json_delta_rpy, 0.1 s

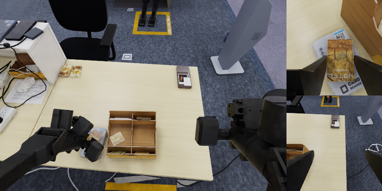R 355 -250 304, 76 -1 -65, 0 -100 1, 86. L 388 175 55, 41 -26 -87, -54 -84 0, 43. Camera 156 -41 696, 57 1 -82, 2 -100 0

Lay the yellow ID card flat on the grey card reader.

{"left": {"position": {"x": 0.2, "y": 0.2, "z": -0.5}, "rotation": {"roll": 0.0, "pitch": -0.3, "yaw": -0.2}, "grip": 0.43}}
